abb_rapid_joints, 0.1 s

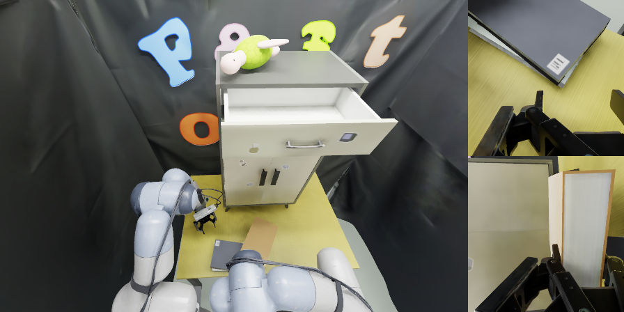R joints 89 61 2 -124 -62 97 95, 215 -71 151, 87 -49 -11, -10 5 -99, 39. L joints -4 41 -2 -122 -26 129 -14, 380 191 151, -54 -30 -79, -50 87 1, 74. Camera -55 67 1309, 68 -4 -73, -6 -100 1
T_ROB_R: MoveAbsJ [88.6,61.0,1.9,-123.7,-62.4,97.0,94.6], vmax, fine, tool0;
T_ROB_R: g_MoveTo 39.2;
T_ROB_L: MoveAbsJ [-4.4,41.0,-1.6,-122.3,-25.7,128.6,-13.7], vmax, fine, tool0;
T_ROB_L: g_MoveTo 74.3;

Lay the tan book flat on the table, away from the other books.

T_ROB_R: MoveAbsJ [83.9,56.4,1.0,-129.6,-62.0,101.6,95.7], vmax, fine, tool0;
T_ROB_R: g_MoveTo 0.0;
T_ROB_L: g_MoveTo 73.7;
